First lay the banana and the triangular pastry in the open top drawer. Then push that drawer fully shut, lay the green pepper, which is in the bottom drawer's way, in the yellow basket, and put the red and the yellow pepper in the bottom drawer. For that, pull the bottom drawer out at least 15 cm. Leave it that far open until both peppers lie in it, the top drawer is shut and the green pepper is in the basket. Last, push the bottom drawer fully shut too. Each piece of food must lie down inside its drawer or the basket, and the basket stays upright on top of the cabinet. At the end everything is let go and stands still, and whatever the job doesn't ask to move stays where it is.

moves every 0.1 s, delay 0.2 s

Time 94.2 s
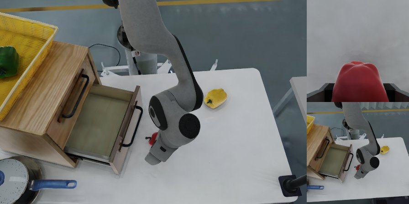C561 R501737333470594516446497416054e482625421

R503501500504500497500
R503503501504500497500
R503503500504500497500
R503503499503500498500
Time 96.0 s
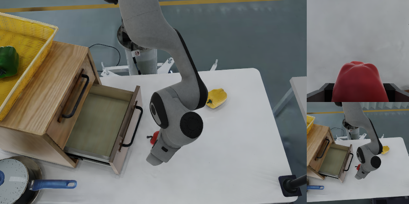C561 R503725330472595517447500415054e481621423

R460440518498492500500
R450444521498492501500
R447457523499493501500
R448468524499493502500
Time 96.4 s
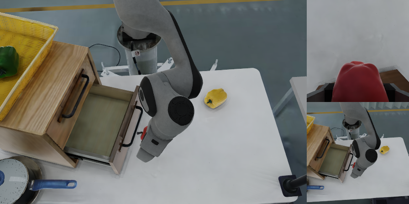C561 R494707329473596512453498412054e477612429

R452477524499493502500
R467486520498495501500
R466494518497494502500
R463499517497494503500
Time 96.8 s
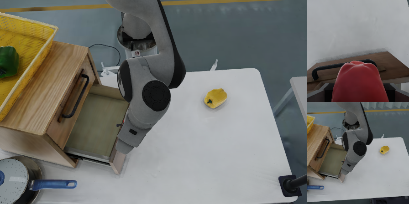C561 R478696332472595511459499409054e472604436

R455502518497493504500
R463501515497495504500
R463507514497494505500
R463512514497494506500
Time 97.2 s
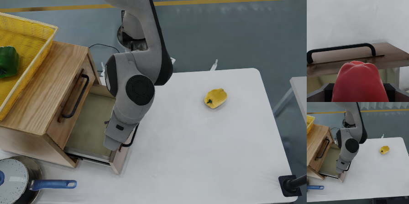C561 R468696334471595510463499407054e470602439

R461517514496493507500
R462526514497493507500
R465532513497493507500
R470535511497494507500
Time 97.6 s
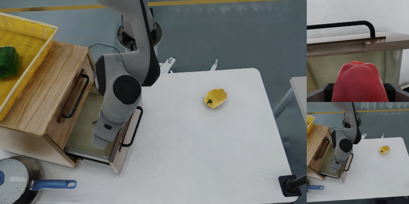C561 R457700336466594509467497406054e467601440

R477539507498494507500
R484538505497496506500
R489535502497497505500
R493528501497498505500
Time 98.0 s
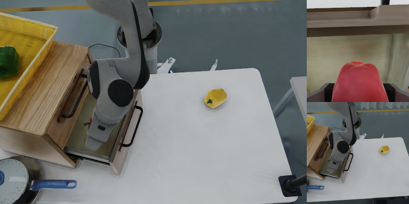C561 R448710338461592507472495404054e465603438

R496522501497499504500
R497518500496499504500
R498514499496499503500
R498513499496499503500
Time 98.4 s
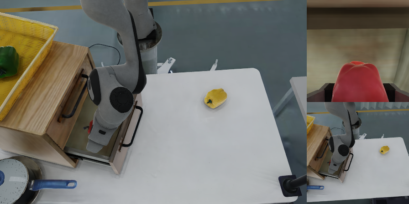C561 R446719339458591507474495404054e464606435

R498512499496499503500
R498511499496499503500
R499510499496500503500
R499510499496500502500
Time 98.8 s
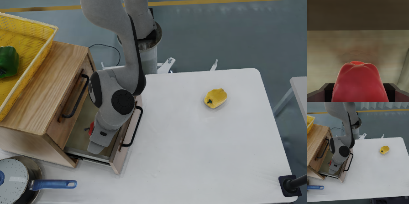C561 R446722339457590507475495403054e464608434

R499508498496500502500
R499506498496499502500
R499504498496499502522
R499502498496499502522
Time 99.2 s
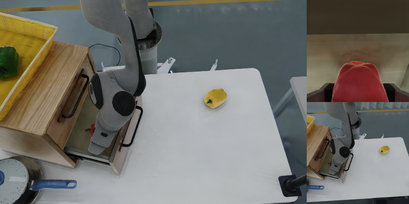C561 R446724339457590507474495403054e464609433

R499502498496500502514
R499502498496500502500
R499502500497500502500
R500502502
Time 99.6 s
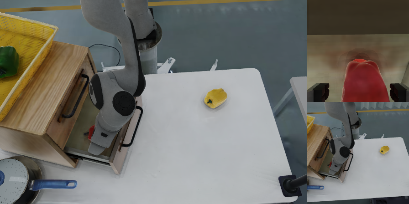C561 R446725339457590505475493404077e464609433

R500501503
R500500503
R500499502
R500498501
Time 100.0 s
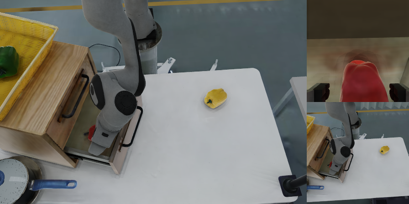C561 R446726338455589503475491404076e465609432

R500498501
R500498501
R500498501
R500498501
R500498501
R500498501
R500498501
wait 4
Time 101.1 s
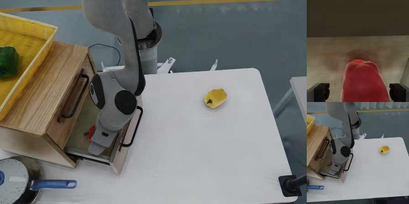C561 R446725339455589503475491404076e465609432

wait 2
R505489500
R511478499
R517466502501499498500
R523458506502498497500
R534450516504495493500
R542446523505492490500
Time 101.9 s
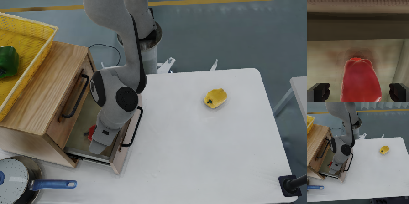C561 R448720338456590501475489404076e466606435

R545455528506491489500
R544464530506491489500
R542474530506491490500
R530485524505493492500
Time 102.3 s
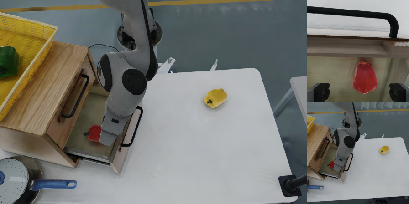C561 R458707340462592500480492402076e469599443

R531490522505493493500
R534494521504493493500
R541494522504492492500
R534495518503493493500
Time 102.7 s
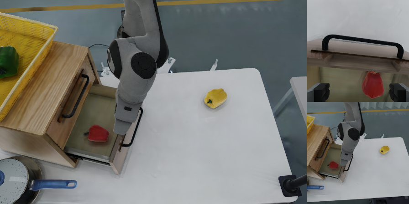C561 R469701347468595500487495401076e471593450

R536495517503492493500
R538497517502492493500
R544499518502491493500
R537499515501492494500
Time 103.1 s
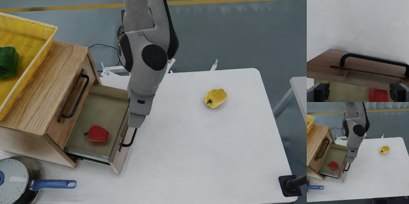C561 R481700353474597501494499400076e474591455

R539500515501492495500
R540501516501492494500
R545502517501491494500
R537501514501492495500
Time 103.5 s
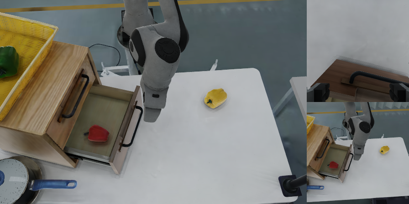C561 R492700358477597500501500400076e476590457

R538501515501492495500
R540501515501492495500
R545502517501491495500
R538501514501492496500
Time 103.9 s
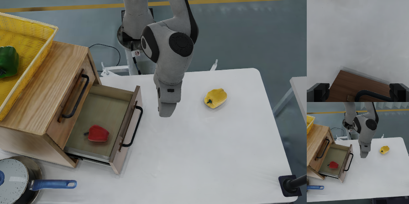C561 R503701363480598499509501400076e478589459

R539502514501492496500
R540502514501492496500
R545503516500491496500
R538502513500493496500
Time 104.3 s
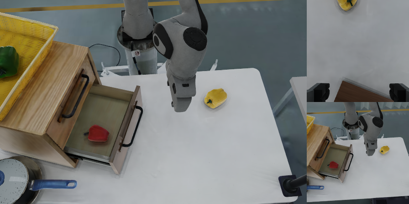C561 R514702368482598498516501401076e481588460

R540503514501493496500
R541503514501494497500
R546504515501493497500
R539504512500495497500
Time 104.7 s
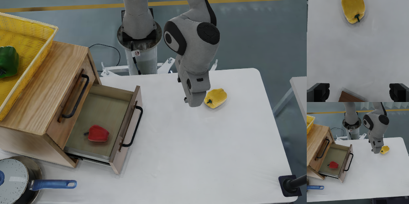C561 R525704373484599496525501403076e483588461

R541506512500494497500
R543509512500494498500
R547510513501493498500
R540510509501494499500
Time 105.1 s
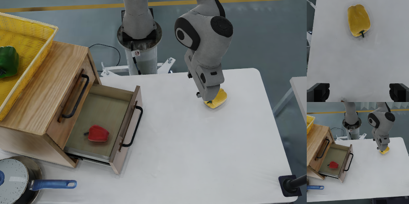C561 R536704378485599495531500405076e485588461

R542511508500494499500
R545512506500493499500
R550514507500493499500
R544512504501494499500
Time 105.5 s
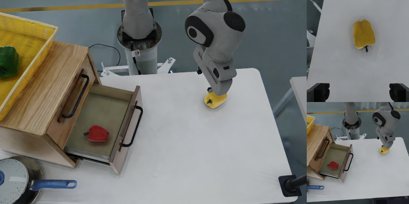C561 R546706384485599494538500408076e488589460

R540516503501495499500
R535518500501496499500
R532519499501496500500
R530518498501497499500
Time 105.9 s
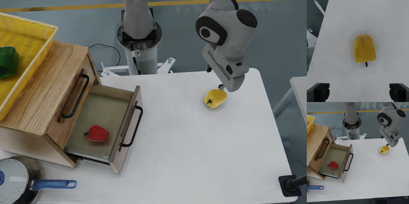C561 R556709388485598492545499410076e491591458

R527516497501497499500
R523513496
R518512494
R515512493
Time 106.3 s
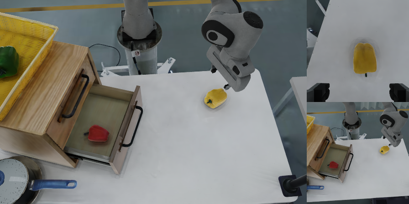C561 R562713390484598491548500412076e493594454

R513513492
R512514492
R512514492500500499500
R512513492
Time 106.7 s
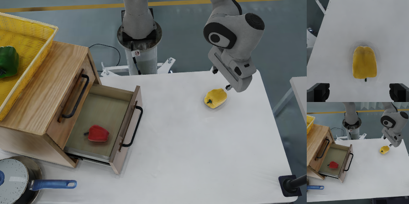C561 R563716391484598491549500413076e494595452

R512510492
R511507491
R510505491
R510504491
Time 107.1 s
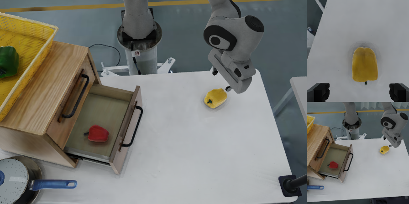C561 R564718391484598491549500413076e495596451

R510504492
R510504492
R509504493
R506504495
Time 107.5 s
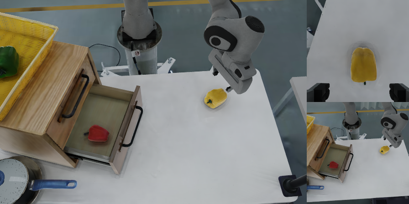C561 R564718390484598491549500413076e495597450

R503503497
hold
hold
R499498501
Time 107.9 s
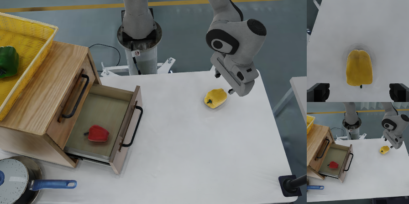C561 R566719389485599491549500413076e496598448

R499497501
R498498501
R498498501
R498498501
R498498501
R498498501
R498498501
R496511501
R495524500
R494538499
R495549499
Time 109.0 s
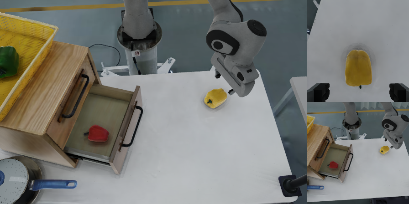C561 R566720388485598491549500413076e496599447

R497549499
R498546499502500498500
R500538498
R502532496
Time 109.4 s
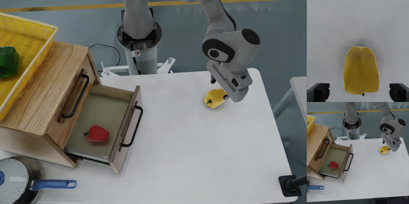C561 R563731388483598490549500413076e498603443

R504527495
R505525495
R505522496
R505518497
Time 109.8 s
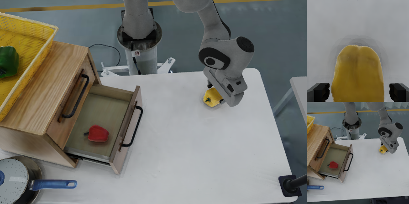C561 R561739388483598491549501413076e500607439

R506514497
R506510497
R506508497500500498495
R506507497500500498495
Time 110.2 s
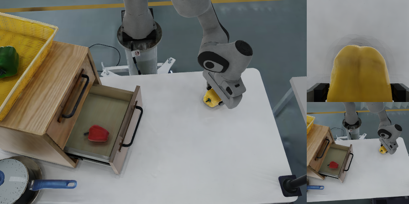C561 R561742388483598491549501413076e501609437

R505507498501500498493
R504507498501500498493
R503506499501500499495
R502504499500500499495
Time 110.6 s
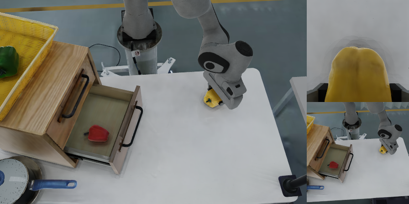C561 R562743387484598491549500413065e501610437

R501504501501500499495
R500504501501499499495
R500504501501499500506
R500504501
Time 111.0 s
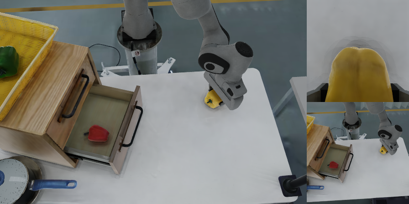C561 R563743387485598491549500413062e501610436

R500504501
R500504501
R500504501
R502491503
R504478504
R506462505
R506446507
R501450506
R495459506
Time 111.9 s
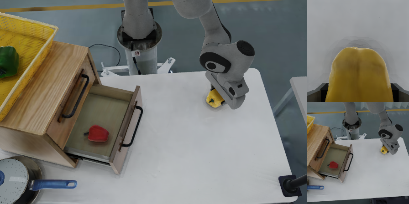C561 R565740387486599491549499413062e501609437

R491473507
R489484509502500503500
R488488510502500503500
R489488509502500502500
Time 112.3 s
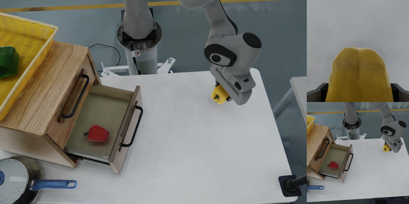C561 R568732386487599490549497413062e500605441

R491487507
R493488505
R496492503
R498496502
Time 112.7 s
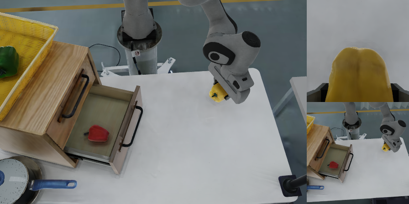C561 R566730388486599492549500413062e499604442

hold
R501503500
R502503499
R502503498
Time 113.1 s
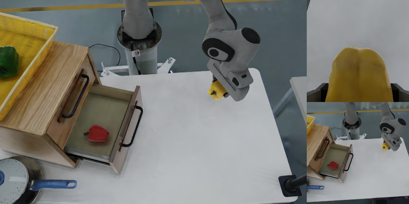C561 R564728389485598491549500413062e498602444

R502503498
R502503498
R502503498
R502503498
R502503498
R490496495501502499500
R478489492501504498500
R466482490501506497500
R458475491501506497500
R455471495500506497500
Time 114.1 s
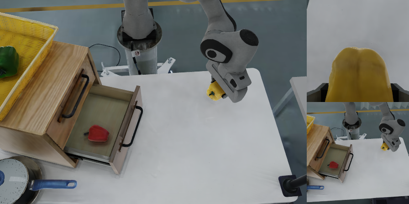C561 R562728387485599493547501412062e496601444

R465474501499504498500
R465474503499504498500
R464474504499505498500
R460472502499506498500
